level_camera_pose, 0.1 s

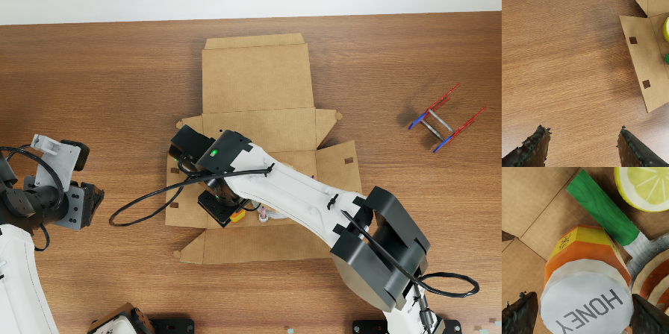R -63 787 232, -4 100 3, 70 0 72, 59. L -305 670 219, 17 87 47, 97 -6 -25, 48. Camera 867, -3 93 36, 100 3 0
R484697308496600503570500572059 L424668305517587547597494475048

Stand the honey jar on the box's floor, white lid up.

R484696308496600503570500572074 L428673300514593534599491485048
